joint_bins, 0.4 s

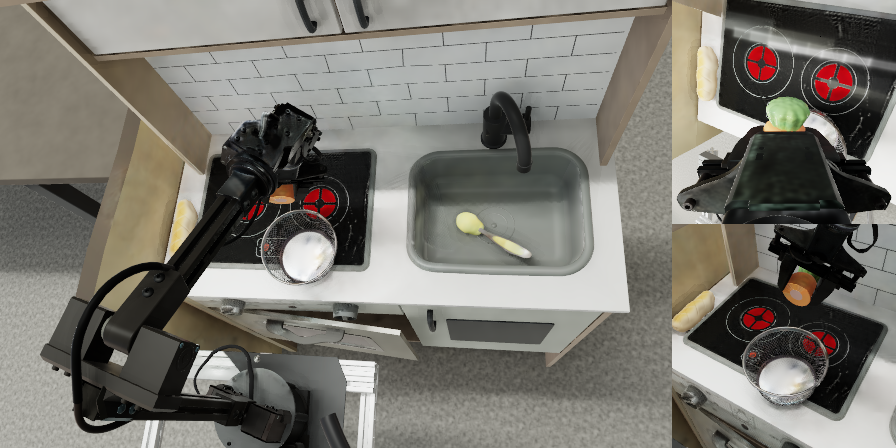R joints -18 -2 22 23 78 -36, 265 -23 140, -1 38 -93, 18 -91 -37, 33. Camera -9 -250 737, 35 23 -91, 6 -97 -23

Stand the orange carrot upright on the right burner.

109 155 100 160 139 58 0
